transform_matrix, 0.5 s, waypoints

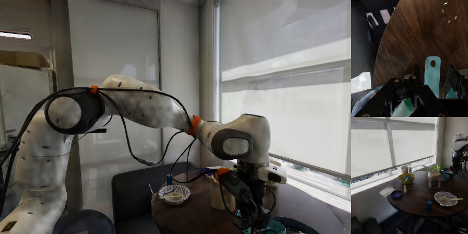R 572 -228 75, -1 0 -100, 23 97 0, 42. Camera 154 -572 460, 44 89 -8, 90 -44 -1
matrix: -0.973 0.230 -0.008 0.572 0.230 0.973 0.003 -0.228 0.009 0.001 -1.000 0.075; gripper: 0.042

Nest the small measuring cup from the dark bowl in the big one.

matrix: -0.968 0.252 0.000 0.574 0.252 0.968 -0.001 -0.228 -0.001 -0.001 -1.000 0.068; gripper: 0.002
